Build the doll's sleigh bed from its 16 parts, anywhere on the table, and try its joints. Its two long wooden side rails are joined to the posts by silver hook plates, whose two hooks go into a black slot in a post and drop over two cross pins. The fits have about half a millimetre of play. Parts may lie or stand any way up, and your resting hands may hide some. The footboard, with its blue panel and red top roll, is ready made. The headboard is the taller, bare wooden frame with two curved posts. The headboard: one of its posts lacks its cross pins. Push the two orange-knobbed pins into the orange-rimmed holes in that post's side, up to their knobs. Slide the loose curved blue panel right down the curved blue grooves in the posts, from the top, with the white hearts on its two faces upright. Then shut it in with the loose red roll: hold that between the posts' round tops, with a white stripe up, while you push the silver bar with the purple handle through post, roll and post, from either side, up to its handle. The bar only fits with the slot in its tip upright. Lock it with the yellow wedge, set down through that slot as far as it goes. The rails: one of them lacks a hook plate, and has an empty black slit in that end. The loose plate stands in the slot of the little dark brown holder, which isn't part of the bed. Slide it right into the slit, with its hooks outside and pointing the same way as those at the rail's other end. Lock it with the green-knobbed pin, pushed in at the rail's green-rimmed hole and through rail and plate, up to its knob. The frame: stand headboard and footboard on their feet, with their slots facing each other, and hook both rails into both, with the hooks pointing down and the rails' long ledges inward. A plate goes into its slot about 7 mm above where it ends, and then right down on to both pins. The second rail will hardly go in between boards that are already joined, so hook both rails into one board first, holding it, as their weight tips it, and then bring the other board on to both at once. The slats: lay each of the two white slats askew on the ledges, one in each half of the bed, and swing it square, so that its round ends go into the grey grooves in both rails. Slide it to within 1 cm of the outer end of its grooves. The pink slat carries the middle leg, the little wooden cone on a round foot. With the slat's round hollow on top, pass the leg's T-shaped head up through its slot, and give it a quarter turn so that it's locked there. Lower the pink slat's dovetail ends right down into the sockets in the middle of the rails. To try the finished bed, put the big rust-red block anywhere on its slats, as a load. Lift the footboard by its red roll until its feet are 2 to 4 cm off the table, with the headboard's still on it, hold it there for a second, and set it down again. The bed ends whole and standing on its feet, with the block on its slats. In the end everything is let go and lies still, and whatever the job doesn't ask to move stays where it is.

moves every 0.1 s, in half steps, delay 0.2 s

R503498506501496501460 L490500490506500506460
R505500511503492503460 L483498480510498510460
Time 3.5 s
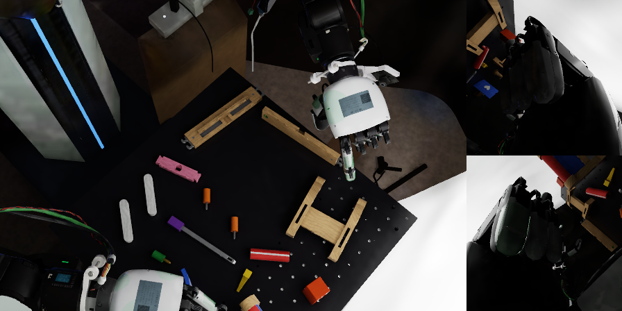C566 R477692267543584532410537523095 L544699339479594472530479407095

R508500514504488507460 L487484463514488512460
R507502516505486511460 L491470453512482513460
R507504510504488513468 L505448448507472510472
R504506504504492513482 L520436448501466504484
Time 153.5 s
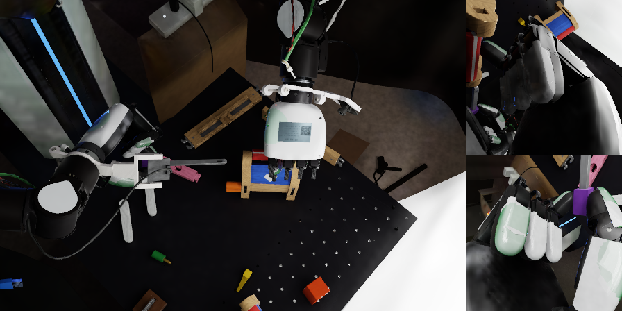C566 R461698331520598503501503400015 L516697335465594504499504400016

L500496497
hold
hold
hold
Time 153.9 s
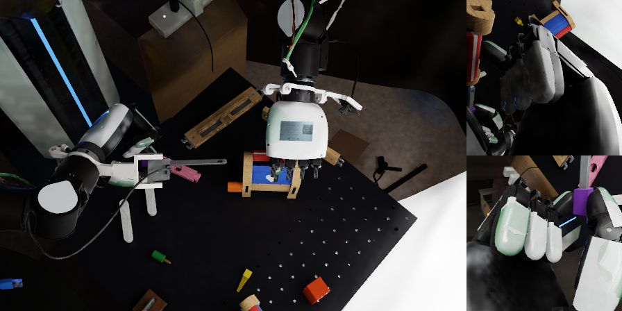C566 R461698331520598503501503400015 L516696334465594503500503400016

L499500501
hold
L496504501
L496508501
L499512501
L500512500
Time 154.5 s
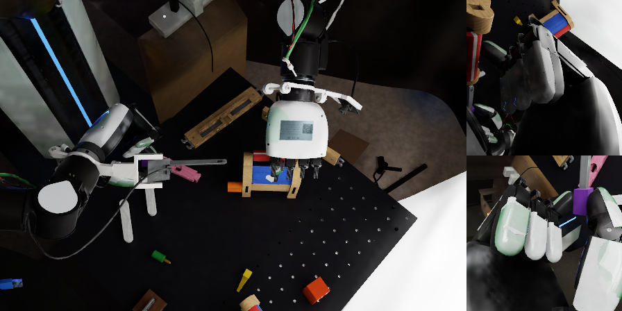C566 R461698331520598503501503400015 L516696334465594502500502400016

L501510501
L500506503
L499506501
L499506501
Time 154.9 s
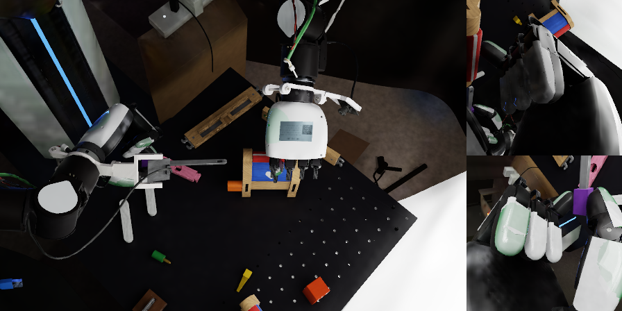C566 R461698331520598503501503400015 L516696334465594501500501400016

L500506503
L500504503
hold
hold
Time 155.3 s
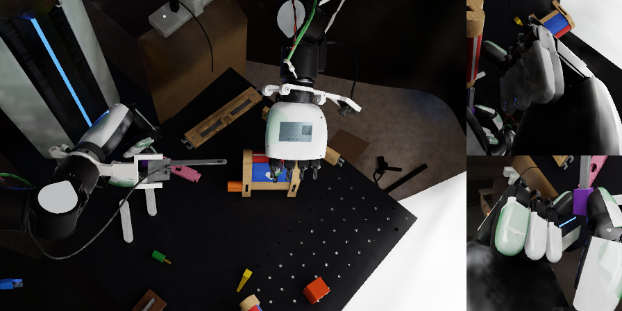C566 R461698331520598503501503400015 L516697334465594502500502400016

hold
R505500509497500500490 L500502503
R511500514494500500490 L501504504
R510498516 L501504504
R509498519496500498490
R511500517493500501490
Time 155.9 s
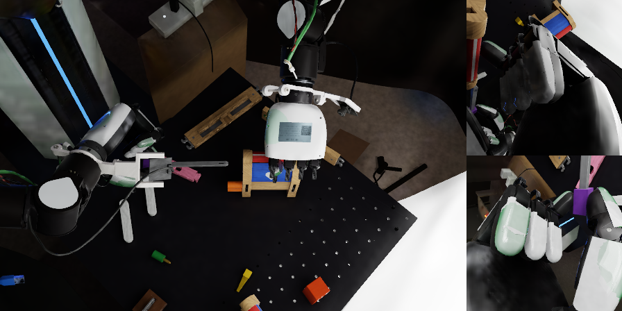C566 R461698331520598500500500400015 L516697334465594502499502400016

R510500516
R511498517496500498490
R511500517494502500490
R508498514
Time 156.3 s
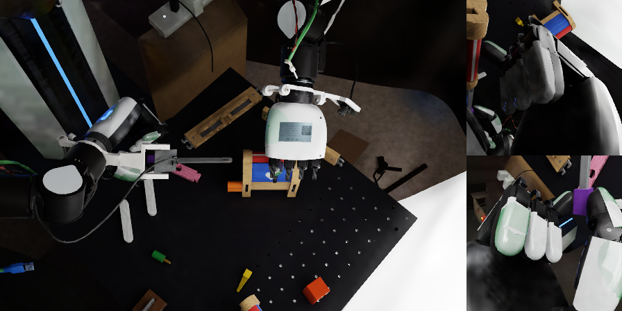C566 R463698333519598496499496400015 L516697334465594502500502400016

R507498513
R503498509
R501500504
R501500504
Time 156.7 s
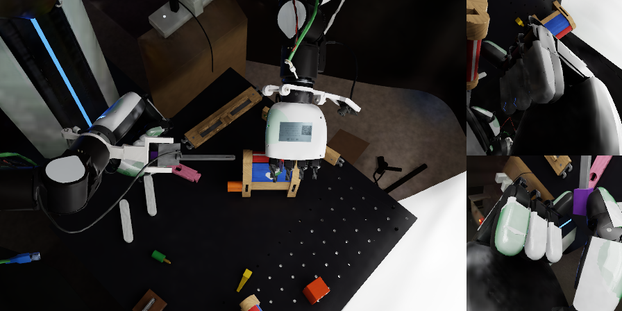C566 R464698334519598494498494400015 L516698334465594502500502400016

R501500504
R500500503
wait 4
R504500499
R509500497
R511500497
R514500498
R509500497
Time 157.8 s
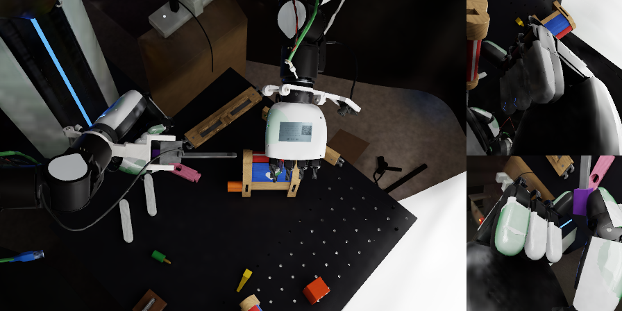C566 R465698335519598494498494400015 L516698334465594502500502400016

R504500499
hold
hold
R503500494
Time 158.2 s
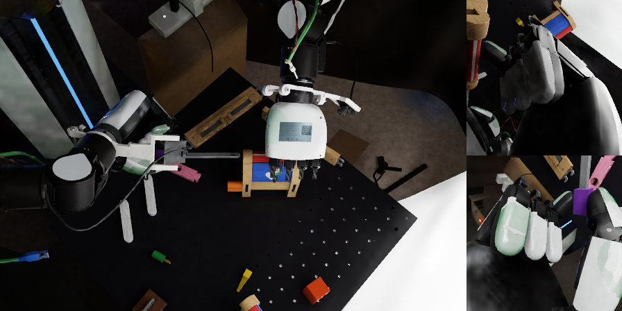C566 R466697335519598494498494400015 L516698334465594502500502400016

R504500493
R504500496
R503500497
hold
hold
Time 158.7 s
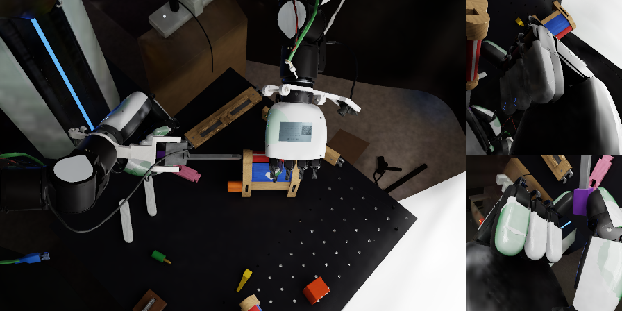C566 R467697334519598494498494400015 L516698334465594502500502400016

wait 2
R503502500
R506502500
R508502500
R511500500
R511500500
R513498502
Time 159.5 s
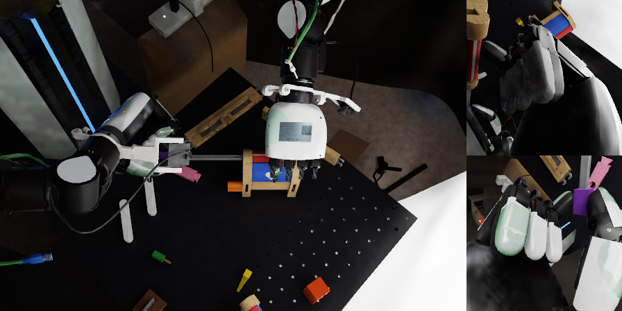C566 R468698334519598494498494400015 L516698334465594502500502400016

R511500500
R510502499
R506502500
hold
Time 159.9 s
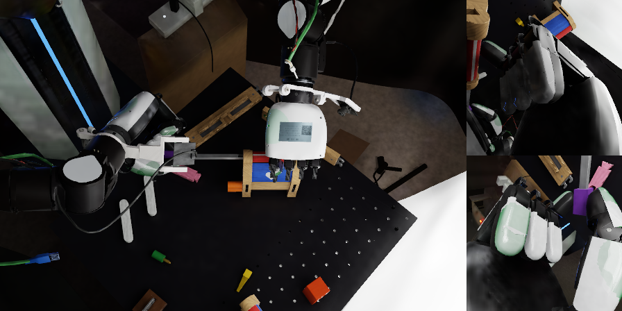C566 R470698334519598494498495400015 L516698334465594502500502400016

hold
hold
R507502499
R514502498
R517500498
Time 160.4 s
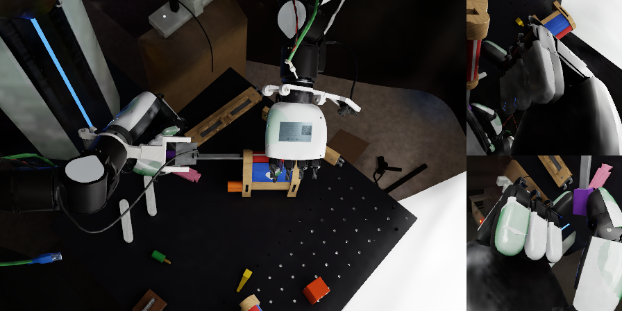C566 R471698334519598494498495400015 L516698334465594502500502400016

R516500499
R514500500
R514500500
R516500499
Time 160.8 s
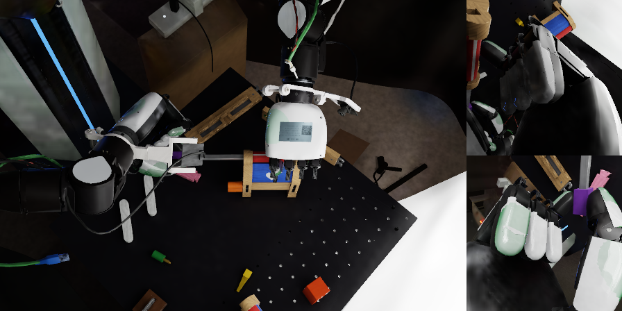C566 R473698334519598494498495400015 L516698334465594502500502400016

R518500499
R514500500
R508500500
R506500497 L496500498
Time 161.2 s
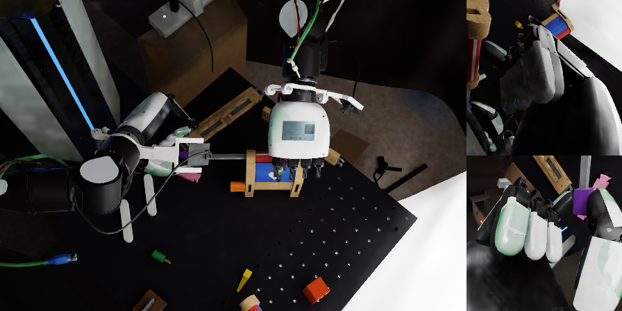C566 R475698334518598495499495400015 L517698335466594501501502400016

R504500499
R504500499
R504500499
R504500499
R504500499
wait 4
R507498499
R513496499
R521496499
R530496499 L496500501
R533496499 L493500501
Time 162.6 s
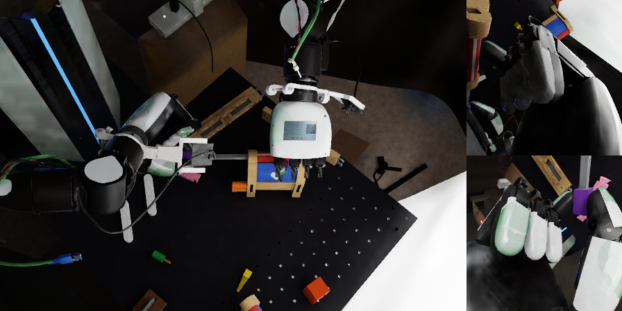C566 R476698334518598495499495400015 L518697335467594501501501400016

R533496499 L492500500
R530496499 L489500500
R524496499 L487500498
R527492496497502494490 L486502500
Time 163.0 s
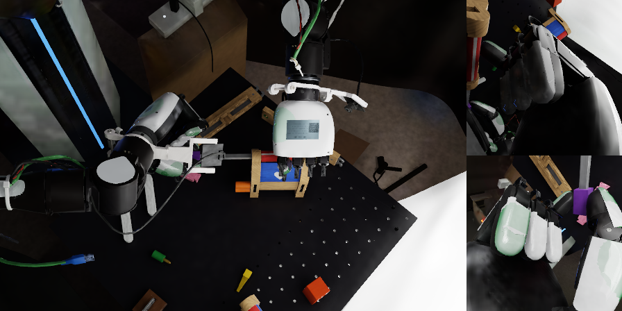C566 R479698335516599495500495400015 L520697335468595500502501400016

R531492495499502493490 L486500500
R535490497499504493490 L486500500
R535490497499504493490 L484502498501504504490
R530490496497504491490 L480502497503504506490
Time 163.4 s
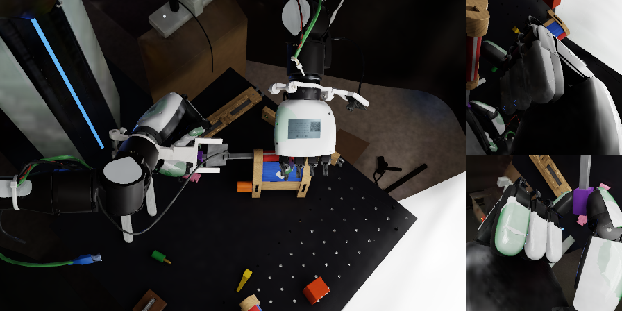C566 R480699335514599496501495400015 L521697335469595500502501400016

R527490496499504490490 L477502497503504506490
R524490496499504490490 L475502497501504507490
R523490495499504490490 L477502497501504507490
R524490493497506491490 L477502497501504507490
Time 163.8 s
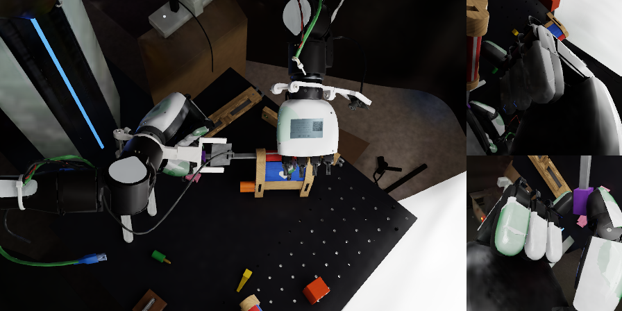C566 R481699335514599496501495400015 L522697335470595500503501400016

R524490493497506491490 L477502497501504507490
R524490496499504490490 L477502497501504507490
R524490496499504490490 L479502498501504507490
R526490495499504490490 L476502498501504507490
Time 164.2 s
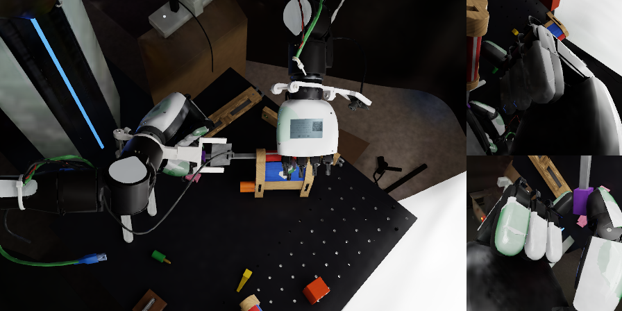C566 R481699335514599496501495400015 L522697335470595500502501400016

R524488493499506490490 L476502498501504507490
R524490493497506491490 L479502498503504506490
R524490493497506491490 L477502497503504506490
R524488496499506490490 L477502497501504507490
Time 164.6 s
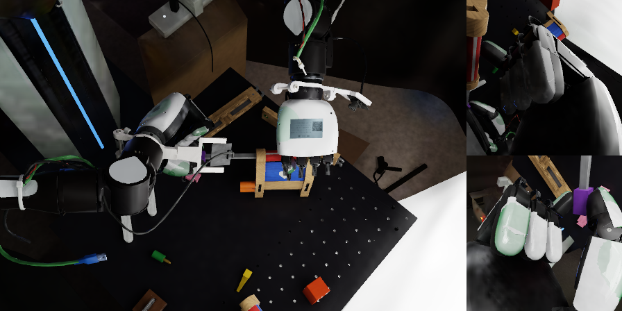C566 R481699335514599496501495400015 L522697335470595500502501400016

R526488495499504490490 L477502499501504507490
R524490493499504490490 L477502499501502507490
R514490495499506490490 L477502499501502507490
R506488494499506490490 L477502499501504507490
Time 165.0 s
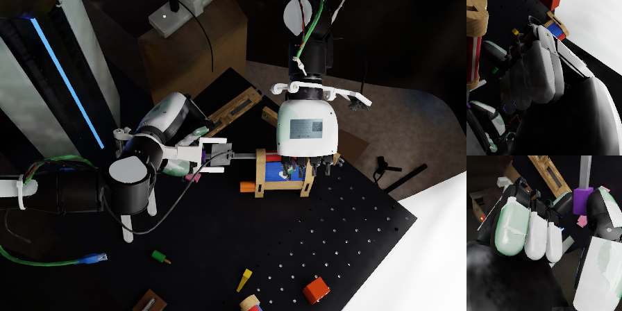C566 R481699335514599496501495400014 L522697335470595500502501400016

R497488494497504491490 L479502498501504507490
R493488493499504493490 L482502498503502506490
R493490493499504493490 L484502498
R493494493499504493490 L492500500
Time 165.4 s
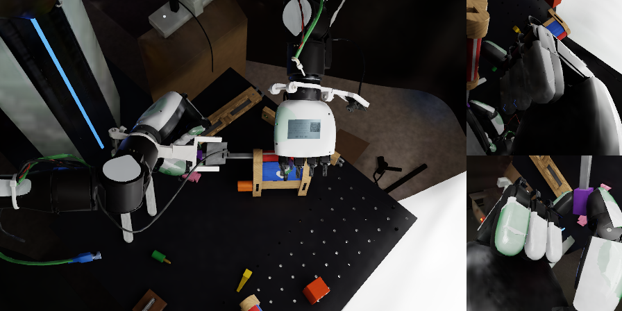C566 R479699335515599495501495400014 L520697335468595501502501400016

R494494494500504494490
R493494493
R492494491 L506500500
R489496491 L508500500
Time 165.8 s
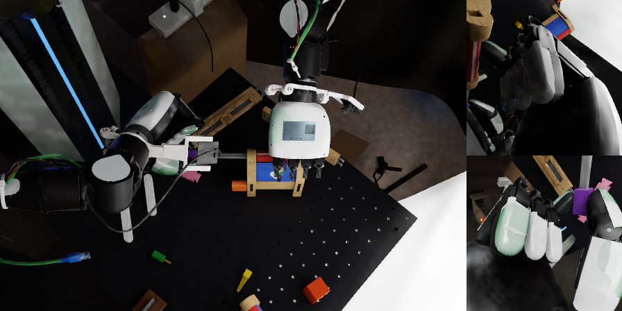C566 R477698335517599495500495400014 L517697335466594502500502400016

R493496496 L510500502
R497496494 L511500500
R500496494 L513500502
R500498494 L513500502
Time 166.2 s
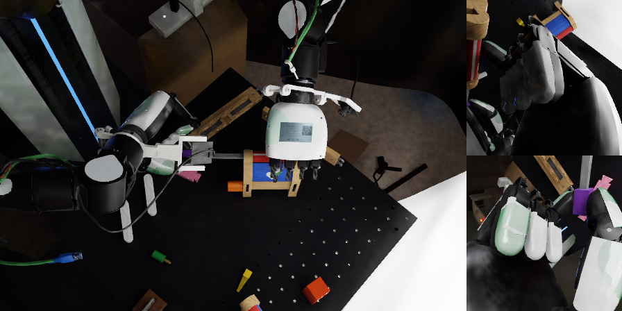C566 R475698335518598495500495400014 L516697335465594503499503400016

R500498494 L513500502
R500498494 L511500500
R500498497 L510500502
L510500502
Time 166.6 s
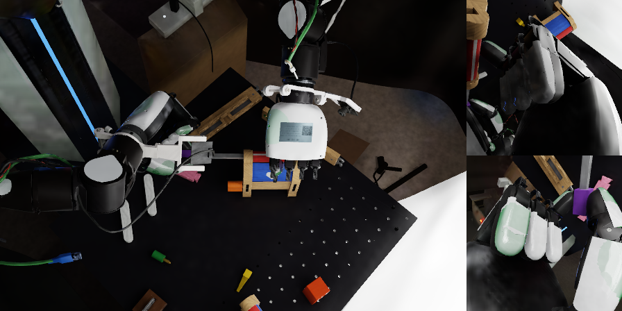C566 R476698335519598495499495400014 L516697334465594503499503400016

L510500502
L510500502
L507500502
L506500500
